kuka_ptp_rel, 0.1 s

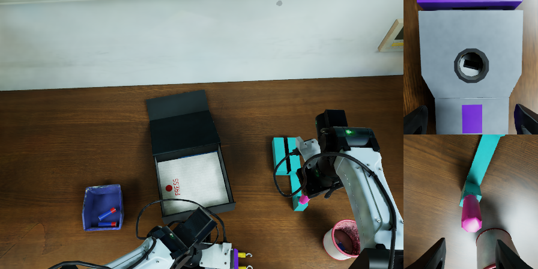R joints -4 101 85 -76 1 -21, 320 -277 155, -1 -1 -100, 29 -96 1, 40. L joints -47 96 46 -27 14 45, 180 -5 27, -4 -33 -94, -100 7 1, 67. Camera 60 -7 941, 47 0 -88, -3 -100 -1

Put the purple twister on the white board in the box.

R: GRIP(39.6)
L: PTP_REL {A1 0.00, A2 0.01, A3 0.00, A4 0.00, A5 0.00, A6 -0.05}
L: GRIP(33.1)
